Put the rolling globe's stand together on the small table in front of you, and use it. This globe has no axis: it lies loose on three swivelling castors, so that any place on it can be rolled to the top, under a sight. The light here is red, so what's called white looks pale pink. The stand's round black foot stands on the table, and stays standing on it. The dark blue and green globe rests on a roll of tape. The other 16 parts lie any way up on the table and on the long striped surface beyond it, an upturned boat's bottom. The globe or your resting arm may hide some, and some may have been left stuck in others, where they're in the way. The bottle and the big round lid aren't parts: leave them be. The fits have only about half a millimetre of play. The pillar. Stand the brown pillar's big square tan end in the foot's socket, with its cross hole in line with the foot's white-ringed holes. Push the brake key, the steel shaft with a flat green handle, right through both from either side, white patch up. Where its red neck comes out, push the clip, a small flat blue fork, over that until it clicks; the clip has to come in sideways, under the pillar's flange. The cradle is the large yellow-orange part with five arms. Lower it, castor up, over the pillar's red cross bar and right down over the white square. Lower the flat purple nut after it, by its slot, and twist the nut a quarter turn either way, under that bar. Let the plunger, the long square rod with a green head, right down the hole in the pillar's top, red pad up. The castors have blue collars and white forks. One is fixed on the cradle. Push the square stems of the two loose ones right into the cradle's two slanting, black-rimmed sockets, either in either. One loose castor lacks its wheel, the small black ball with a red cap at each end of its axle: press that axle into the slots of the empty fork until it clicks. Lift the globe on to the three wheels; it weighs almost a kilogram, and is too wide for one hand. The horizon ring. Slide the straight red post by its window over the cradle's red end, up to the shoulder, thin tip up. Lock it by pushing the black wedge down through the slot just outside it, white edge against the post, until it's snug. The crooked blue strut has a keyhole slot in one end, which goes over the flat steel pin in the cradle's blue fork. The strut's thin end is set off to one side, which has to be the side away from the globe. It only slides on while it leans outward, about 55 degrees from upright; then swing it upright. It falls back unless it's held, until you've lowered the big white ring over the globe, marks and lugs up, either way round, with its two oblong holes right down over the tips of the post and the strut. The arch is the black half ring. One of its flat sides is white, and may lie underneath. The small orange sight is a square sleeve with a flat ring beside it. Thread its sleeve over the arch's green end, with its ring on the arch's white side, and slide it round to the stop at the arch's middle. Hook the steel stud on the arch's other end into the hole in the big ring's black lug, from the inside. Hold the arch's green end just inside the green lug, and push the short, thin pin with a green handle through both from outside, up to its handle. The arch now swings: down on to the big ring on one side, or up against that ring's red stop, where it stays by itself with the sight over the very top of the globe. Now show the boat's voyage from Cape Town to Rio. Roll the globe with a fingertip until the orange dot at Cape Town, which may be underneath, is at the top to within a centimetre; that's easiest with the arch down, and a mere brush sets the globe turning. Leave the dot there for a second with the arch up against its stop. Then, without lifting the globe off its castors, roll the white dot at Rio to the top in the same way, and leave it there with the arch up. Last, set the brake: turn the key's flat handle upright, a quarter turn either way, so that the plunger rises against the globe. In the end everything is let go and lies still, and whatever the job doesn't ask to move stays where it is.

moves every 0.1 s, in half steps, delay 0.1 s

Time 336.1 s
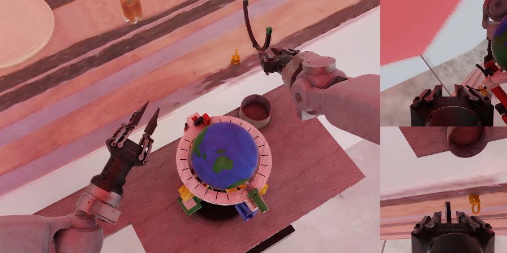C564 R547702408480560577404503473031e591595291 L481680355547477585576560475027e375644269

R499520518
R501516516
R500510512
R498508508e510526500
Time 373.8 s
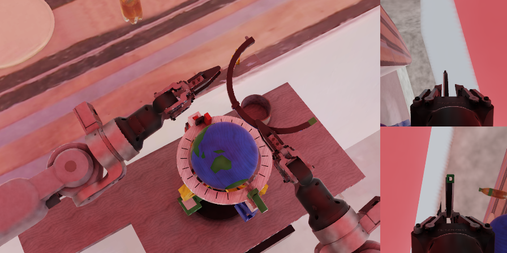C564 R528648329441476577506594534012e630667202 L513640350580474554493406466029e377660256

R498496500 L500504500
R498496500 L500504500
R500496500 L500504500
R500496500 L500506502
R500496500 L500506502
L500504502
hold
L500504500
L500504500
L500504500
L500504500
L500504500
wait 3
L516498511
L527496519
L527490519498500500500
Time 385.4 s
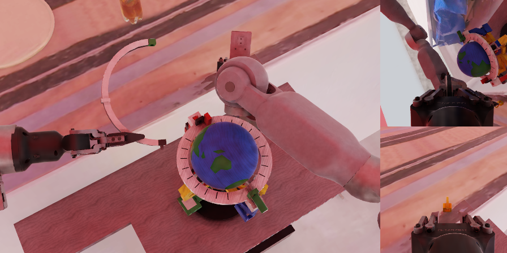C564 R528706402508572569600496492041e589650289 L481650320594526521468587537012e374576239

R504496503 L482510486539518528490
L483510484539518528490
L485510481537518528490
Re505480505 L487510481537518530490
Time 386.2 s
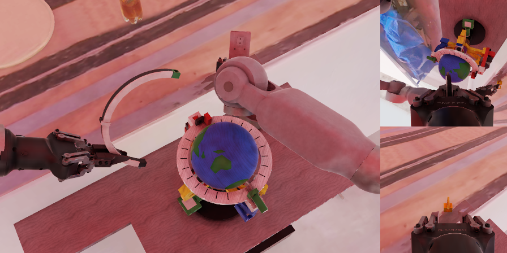C564 R528705402509572569600496492041e590644291 L474655313583552519457537582012e380565229

L494504491516510513490
Re504488503 L496502497509504506490e511486494
Re504488503
hold
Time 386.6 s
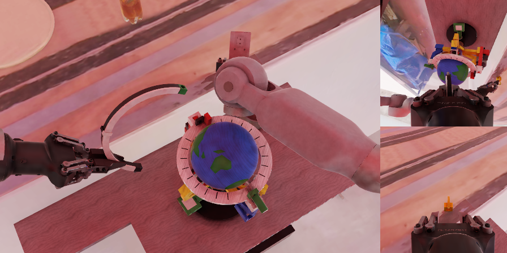C564 R528705402508572569600496492041e590643291 L473656312580556520460526588012e383562226

hold
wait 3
R502516513
R502526523502500502500
R501526516
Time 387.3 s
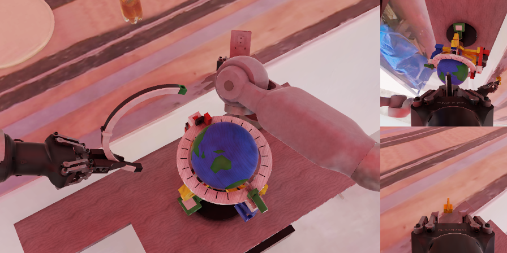C564 R528706403508572569600496492041e590642291 L473656312580556520459526588012e383562226

R500524512
R497520514
R499518514
R500516510
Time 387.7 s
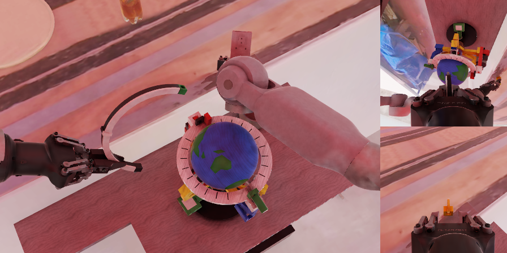C564 R529710408508571570600497492041e587644292 L473656312580556520459526588012e383562226

R498512508
R497512506
R497512506
R497514506e493494505
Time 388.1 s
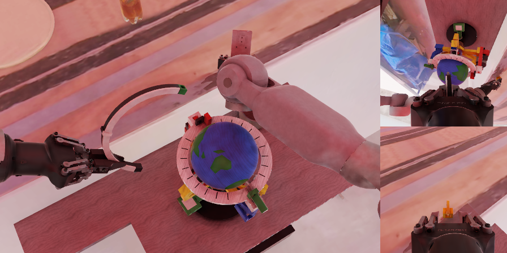C564 R529712410508571570600497492041e586644292 L473656312580556520459526588012e383562226

R497514506e493492505
R499504506
R498500502502498500460
R496500499500498500460
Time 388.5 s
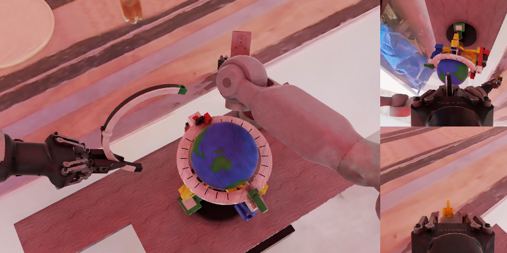C564 R529714411508571570600497492036e585643293 L473656312580556520459526588012e383562226

R498500500500500498469
R496500499500500500479
R496502499500500500479
R496502499500500500479
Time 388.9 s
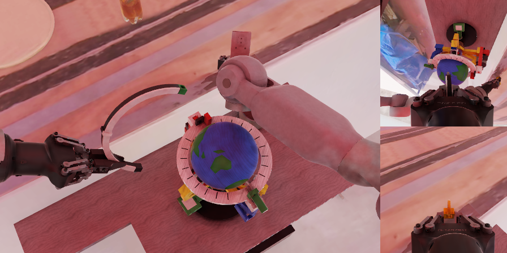C564 R529714411508571570600497492022e585643293 L473656312580556520459526588012e383562226

hold
R496502497
R496502497
R496502497
R496502497
R496502497
R496502497
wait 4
R497474495
R498446489
R494406480509492498490
R489390471517486497490
R482386458524478494490
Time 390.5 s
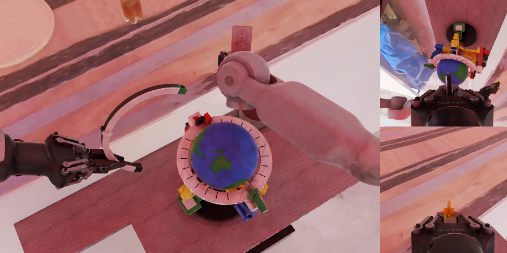C564 R529703407507569572600496494022e590639292 L473656312580556520459526588012e383562226

R477382449526474493490
R479384443528472493490e574480464
R477386442528472493490e569484460
R477390439526472493490
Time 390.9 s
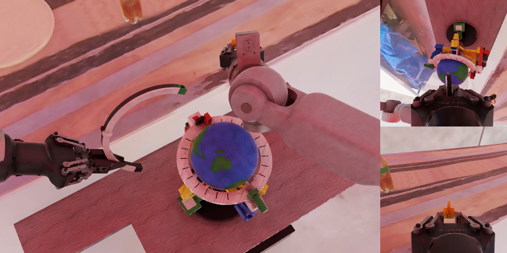C564 R525680398497554584599490510022e604633286 L473656312580556520459526588012e383562226

R477386440528472493490
R480384443528472493490
R481388441528474491490
R481388439530472492490e552476455
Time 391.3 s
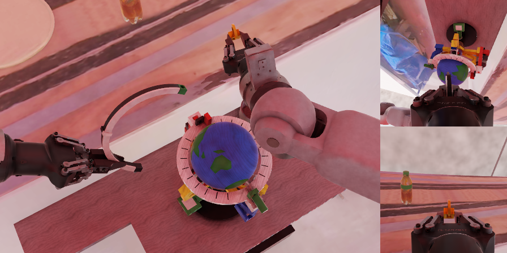C564 R521658386482538591595481526022e616628278 L473656312580556520459526588012e383562226

R478392435530470492490e551480449
R480404425534468490490
R474412413541462488490
R474446405543458486490
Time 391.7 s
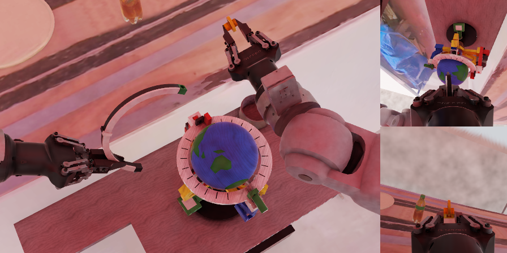C564 R516637373463517591585467541022e627624267 L473656312580556520459526588012e383562226

R474466403545458486490e550516420
R474494403543458486490e541528424
R476510406541458488490
R479518410539460487490
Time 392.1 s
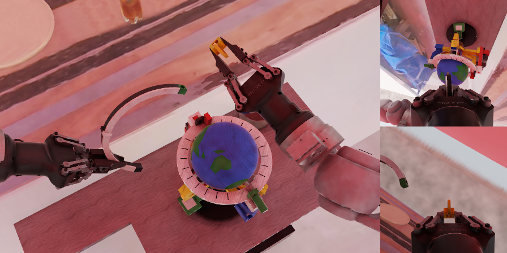C564 R509629352436492576566443549022e636626253 L473656312580556520459526588012e383562226

R482520417539462487490
R480514433533470490490e507524477
R480510447528476491490e502524490
R474492464517486495490
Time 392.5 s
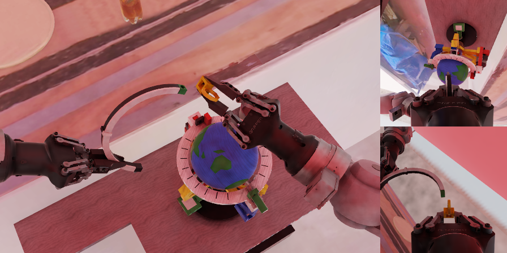C564 R503631335417480553548425546022e639629246 L473656312580556520459526588012e383562226

R472484484507494497490
R480484490
R493490497
hold
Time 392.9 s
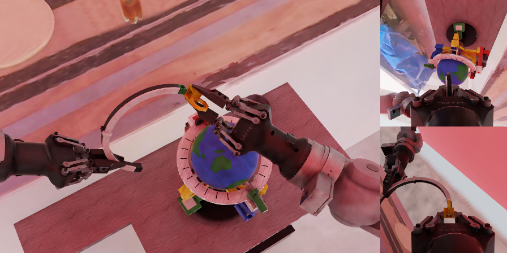C564 R499630331415479547544422544022e638630247 L473656312580556520459526588012e383562226

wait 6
R497498504500502498490
R495496507500504498490
R492492500
R493494497
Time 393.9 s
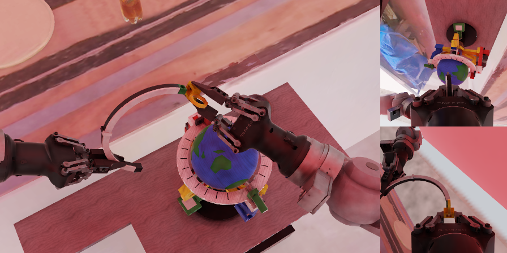C564 R499629333415480549544421543022e638629248 L473656312580556520459526588012e383562226

R494494497
R494494497
R494494497
R494496497
